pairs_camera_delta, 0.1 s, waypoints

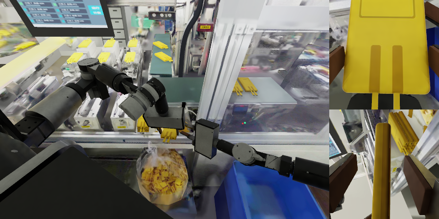R 87 88 726, -68 -25 69, 3 93 37, 40. L 19 98 675, 15 55 82, 98 5 -21, 68. Base. Head 32 42. Camera 729, 1 -74 -67

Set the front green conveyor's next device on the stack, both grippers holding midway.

R: position x=+30 y=+13 z=-29 rotation rx=-0.3 ry=+0.3 rz=-0.3 grip=-1 | L: position x=-2 y=-1 z=+1 rotation rx=+0.2 ry=+0.1 rz=+0.1 grip=-13 | base forward=+0 left=+0 turn_left=-0.1 | head pan=-0.1 tilt=-0.1
